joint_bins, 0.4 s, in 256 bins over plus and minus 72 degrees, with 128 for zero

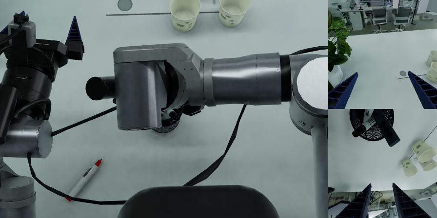R joints -98 -26 82 -91 -70 101 -110, 405 -77 209, 27 -35 -89, 93 35 14, 45. L joints -9 8 6 -115 18 43 99, 535 226 234, 95 -13 -27, -14 -99 0, 103. Camera 114 6 1129, 24 -1 -97, -3 -100 0

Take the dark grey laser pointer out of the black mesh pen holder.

127 114 144 90 155 99 100 109 128 128 128 128 128 128 128 255
